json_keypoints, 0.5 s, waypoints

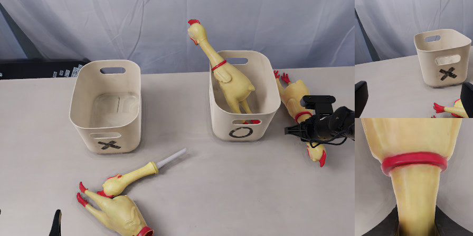R 455 -371 22, 48 -2 -87, -5 -100 -1, 21. L 182 290 199, 100 -4 -8, -5 -98 -17, 100. Camera -14 28 727, 61 -3 -79, -5 -100 0
{"right": {"points": [396.6, -368.5, 126.8, 455.6, -350.2, 21.9, 453.7, -391.1, 21.7]}, "left": {"points": [62.5, 294.2, 209.1, 178.9, 230.8, 188.9, 185.1, 348.5, 209.2]}}

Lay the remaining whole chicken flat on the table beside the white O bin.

{"right": {"points": [397.4, -368.3, 125.1, 456.4, -360.9, 20.4, 455.4, -380.9, 20.3]}, "left": {"points": [62.6, 294.2, 209.2, 178.9, 230.8, 189.0, 185.1, 348.5, 209.2]}}
